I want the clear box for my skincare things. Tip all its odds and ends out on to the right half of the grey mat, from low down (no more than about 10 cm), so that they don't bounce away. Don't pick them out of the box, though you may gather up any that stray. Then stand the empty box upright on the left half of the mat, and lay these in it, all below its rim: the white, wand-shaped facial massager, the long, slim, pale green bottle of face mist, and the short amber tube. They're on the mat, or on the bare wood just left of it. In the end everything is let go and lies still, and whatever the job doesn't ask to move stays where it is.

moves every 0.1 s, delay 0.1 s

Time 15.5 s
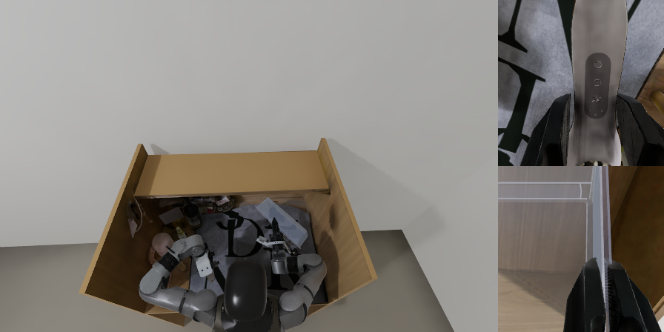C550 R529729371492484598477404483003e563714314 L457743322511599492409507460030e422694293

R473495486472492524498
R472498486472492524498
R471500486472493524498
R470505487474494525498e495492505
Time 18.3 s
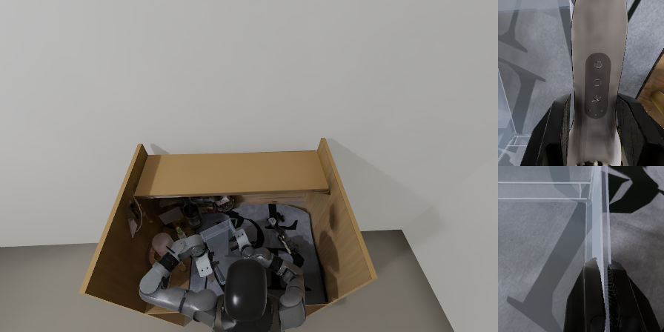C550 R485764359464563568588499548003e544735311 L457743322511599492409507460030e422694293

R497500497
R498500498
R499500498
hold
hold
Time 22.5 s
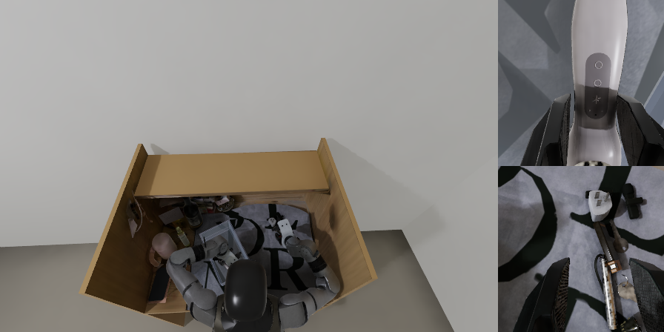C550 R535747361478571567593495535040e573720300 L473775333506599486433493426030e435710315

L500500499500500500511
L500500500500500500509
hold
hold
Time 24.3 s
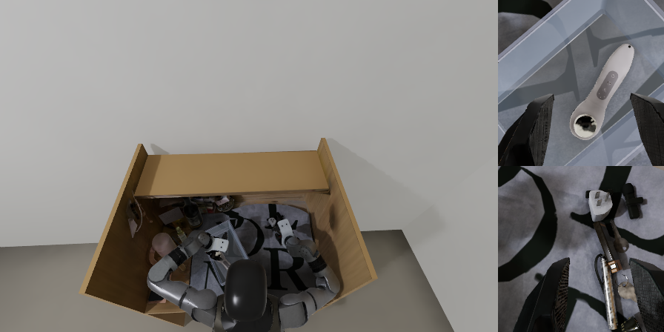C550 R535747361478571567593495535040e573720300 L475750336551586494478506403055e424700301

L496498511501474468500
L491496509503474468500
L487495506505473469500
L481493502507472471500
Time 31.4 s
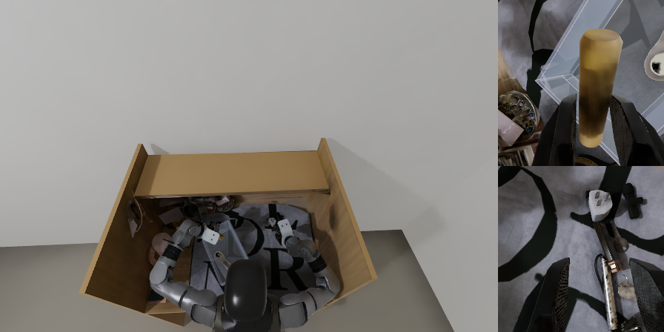C550 R535747361478571567593495535040e573720300 L465742354543588519458538417021e426706304

L497525502491500537490
L495542502492499535490
L494554502495499523490
L494552504500498512490
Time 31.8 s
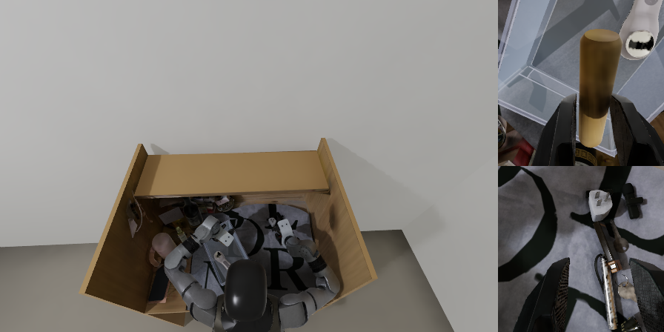C550 R535747361478571567593495535040e573720300 L466754353502600505445506417021e434709314

L495543506503498503490e504510502
L499534506504500501490e505507502
L500524506
L501518505
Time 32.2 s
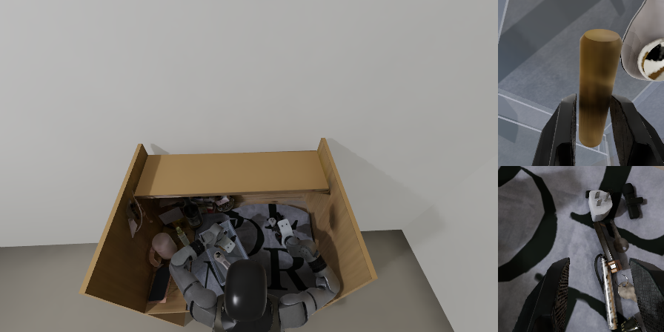C550 R535747361478571567593495535040e573720300 L464771353495600505446501416021e437714316

L501509506
L501504506
L502502505
L502500504
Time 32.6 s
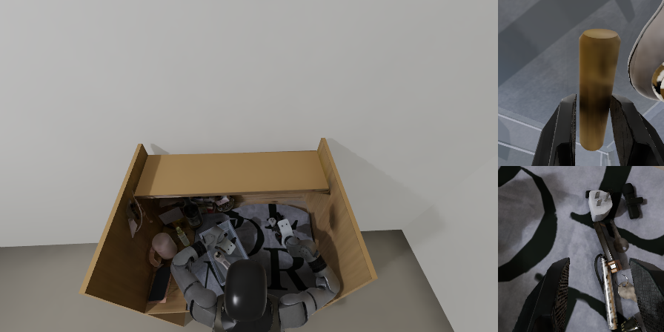C550 R535747361478571567593495535040e573720300 L464776353495600506446502416022e437716316

L502499504
L502499504
L502499504
L502498504
L502498504
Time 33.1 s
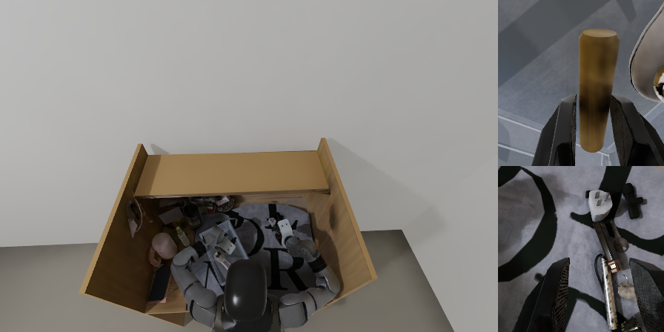C550 R535747361478571567593495535040e573720300 L464776353495600506445502416021e437716316

L502498504
L502498504501500499514
L502498504501500499512
L502498503501500499509
L503496505
L503495505
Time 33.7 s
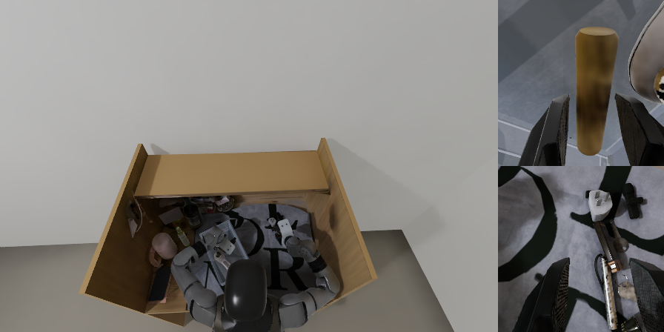C550 R535747361478571567593495535040e573720300 L463777353495600505446501416032e438716316

L503496504
L501490501
L499484498500500500500
L499468497
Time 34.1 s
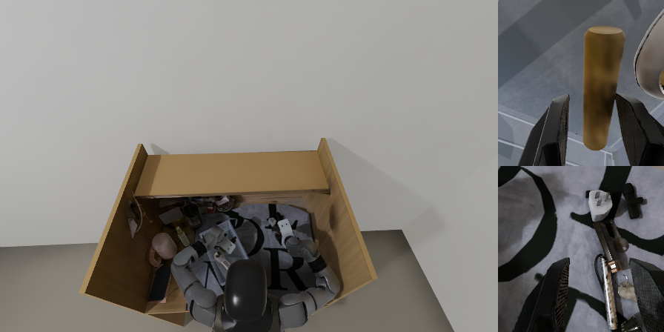C550 R535747361478571567593495535040e573720300 L464776354496600507445503416032e438716316

L499456498500499499500
L501442500504496493522
L502435500506494487522
L503448504510489479512
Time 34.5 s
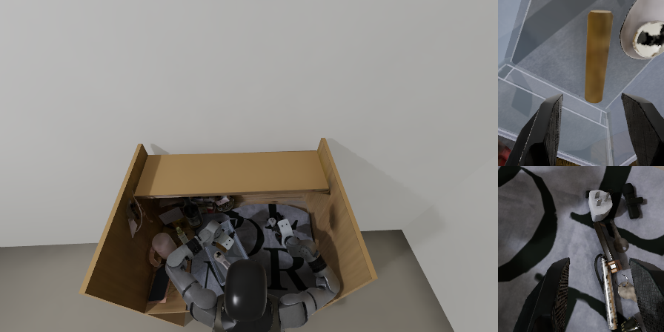C550 R535747361478571567593495535040e573720300 L463758354499599510448508415047e433709313

L505464507513486472500
L505482510516482469500e480496471
L505489513517481469500
L505495513516480469500
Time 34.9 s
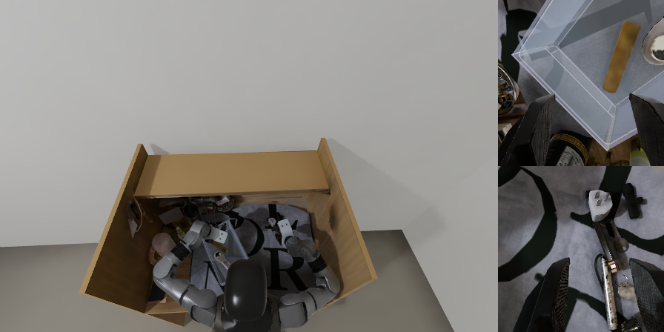C550 R535747361478571567593495535040e573720300 L464747357526592528472535410053e426705305

L504497513516479470500
L502496513517478471500
L501495512517477472500
L499494508517476473500
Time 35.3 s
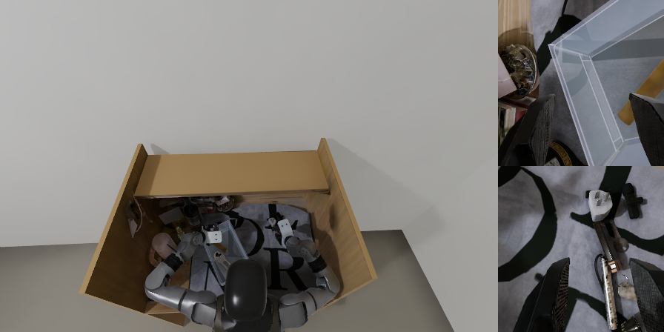C550 R535747361478571567593495535040e573720300 L464748360544575549507552415053e422706296

L496492506517475474500
L493491501516473476500
L491490498515472476500
L488490493513471477500
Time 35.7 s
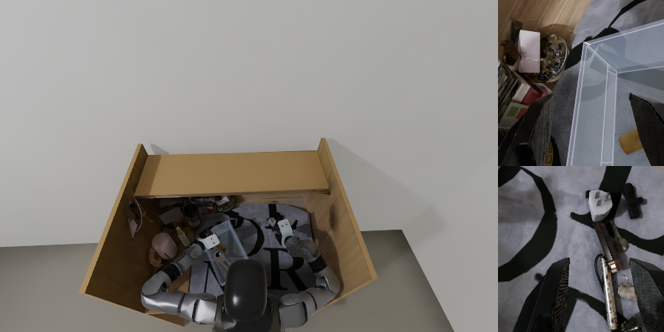C550 R535747361478571567593495535040e573720300 L462748362542546578553557437053e420707289

L485490489512470477500e498513484
L483491483511469477500e499516483
L480489480511468478500
L477489477511468479500
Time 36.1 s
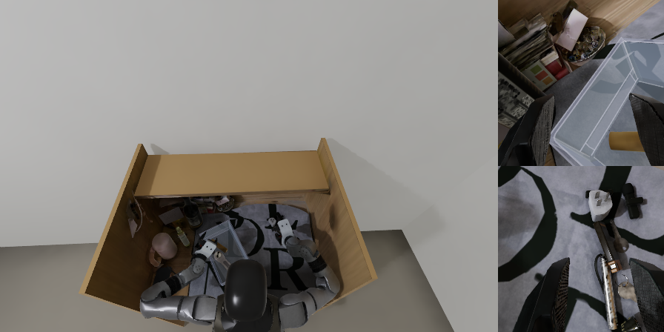C550 R535747361478571567593495535040e573720300 L456746357518526595585544472053e419712284

L474496471508468479500
L470499469507467481500
L468500468507467482500
L467503474506469484500
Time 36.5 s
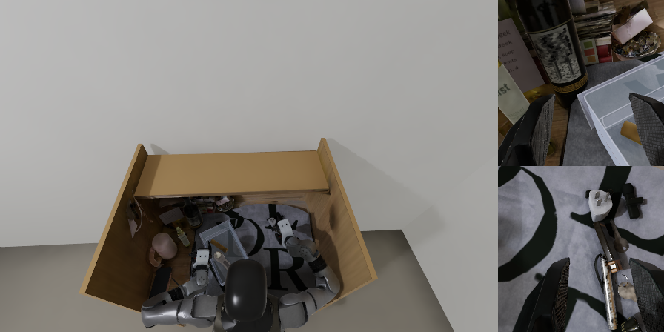C550 R535747361478571567593495535040e573720300 L445744348482516597597521514053e420719278

L466506481506472486500e510523480
L467508495505478490500e510521487
L467510505503483494500
L475508509501490497500
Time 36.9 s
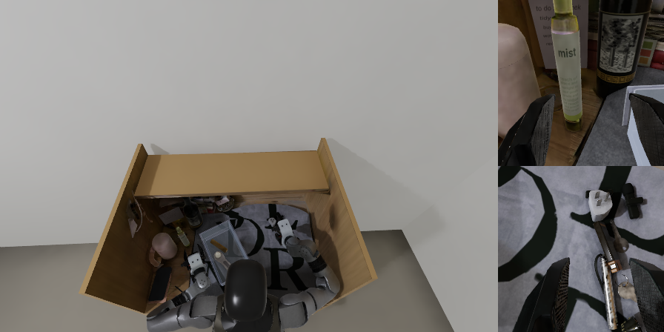C550 R535747361478571567593495535040e573720300 L433746344453514587588503547053e423727273

L483509507500494498500
L492507503
L498505500
L501503498
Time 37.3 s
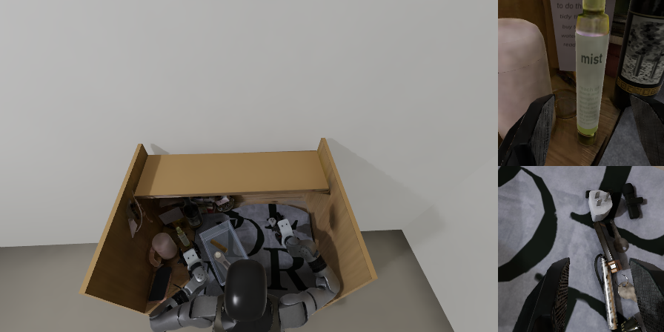C550 R535747361478571567593495535040e573720300 L427747347446514583584500554053e425729274

L502503498
L502503498
L502503498
L501503498
L501502498
L501501498
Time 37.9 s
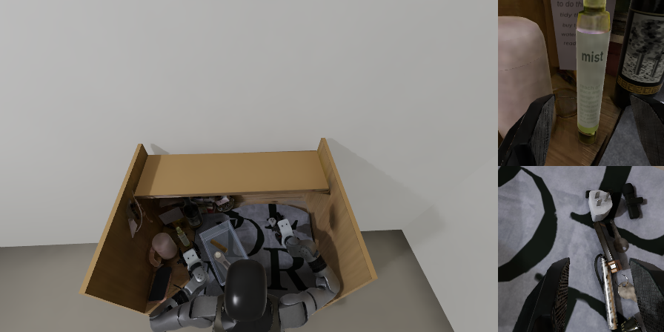C550 R535747361478571567593495535040e573720300 L427748347447514583584500554053e425729274

hold
hold
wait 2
L496502507
L492504514
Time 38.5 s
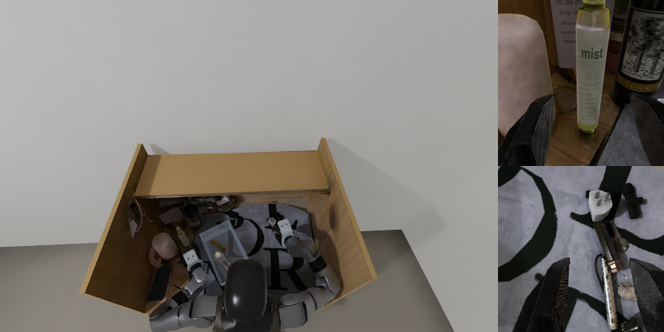C550 R535747361478571567593495535040e573720300 L428748347447515584585500553053e425729274

L486507520
L484509521499500500500
L484507519
L486506517
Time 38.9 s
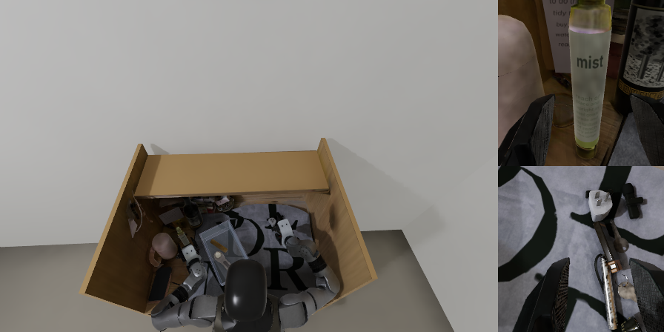C550 R535747361478571567593495535040e573720300 L424750353448514584585502552053e425730277

L490504512
L492503509
L495501505500499499460
L497500504500499499460
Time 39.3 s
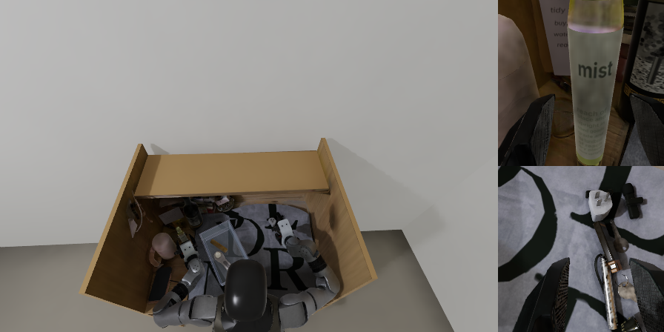C550 R535747361478571567593495535040e573720300 L421752357448515584585502552047e426731279

L498499502501499499460
L498498502501499499473
L498498502501499499473
L498499502501499499473
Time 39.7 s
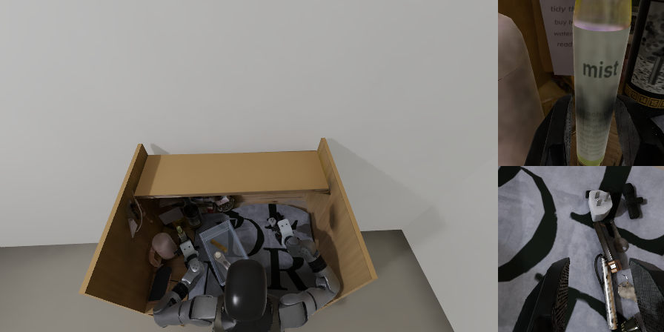C550 R535747361478571567593495535040e573720300 L421752357448515584585502552027e426731280

L498499502
L499499501
hold
hold
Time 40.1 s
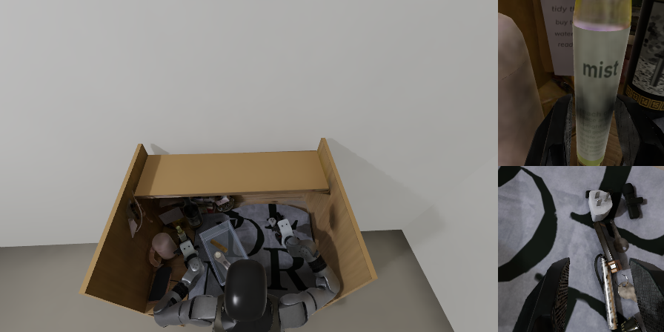C550 R535747361478571567593495535040e573720300 L421752358448515584585501553027e426731280

hold
L502489498
L503480496
L511463494500505504490
L518453494500509508490
L530458502500519516490
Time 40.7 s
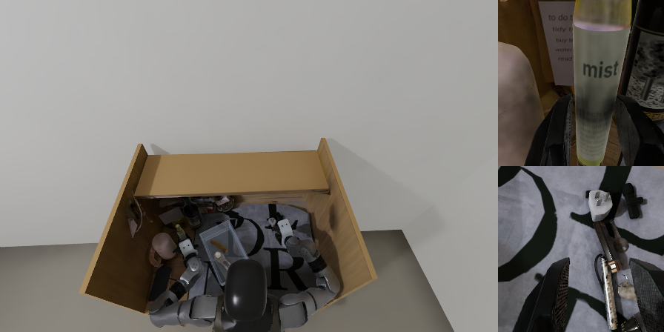C550 R535747361478571567593495535040e573720300 L422746357449514585586502551027e423727279

L537471509501526522490
L539485514501530527490e497489500
L539494514501531529490e499494501
L537499514500530529490
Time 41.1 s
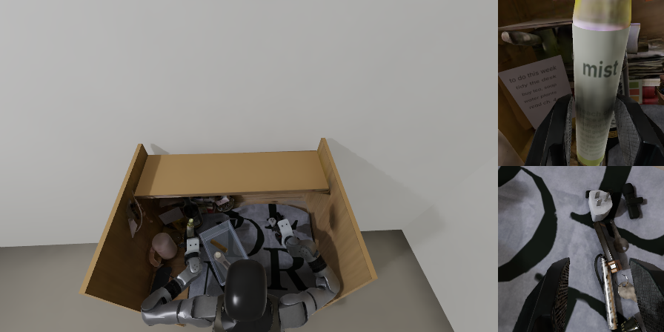C550 R535747361478571567593495535040e573720300 L435733360477502597594526521027e420717280

L537500514500531530490
L539505511498531530490
L539509508496531530490
L538511504494530530490
